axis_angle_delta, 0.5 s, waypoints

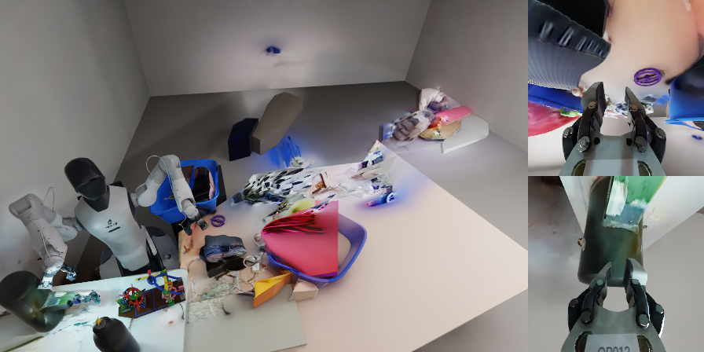R 309 -364 349, -11 -53 -84, 98 -19 -1, 21. L 224 530 178, 6 32 -95, -98 -15 -11, 32. Camera 1532 217 1658, -66 42 -62, 53 85 0

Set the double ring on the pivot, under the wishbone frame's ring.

right position: 0.0 0.0 0.0; gripper: 2.2
left position: -8.0 13.3 -8.0; rotation: -0.64 0.21 -0.74 32.8; gripper: 3.3
